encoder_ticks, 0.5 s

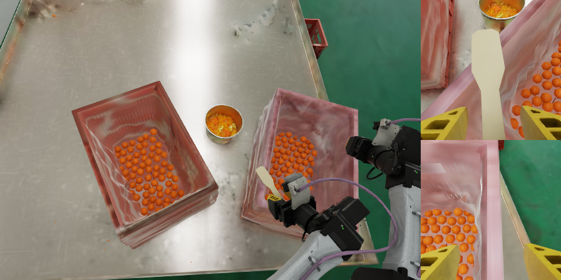R joints -24 104 106 -48 -5 -5, 452 -357 276, 66 -21 -72, -30 -95 0, 53. L joints -57 106 105 -78 -48 -74, 308 -72 254, 69 31 -65, 39 -92 -2, 43. Camera 147 199 941, 43 -11 -89, -4 -99 10
1772,3228,3251,1497,1996,1992,53,1405,3250,3243,1157,1500,1210,43

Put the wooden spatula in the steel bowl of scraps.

1772,3228,3251,1497,1996,1992,52,1405,3246,3194,1199,1469,1196,43
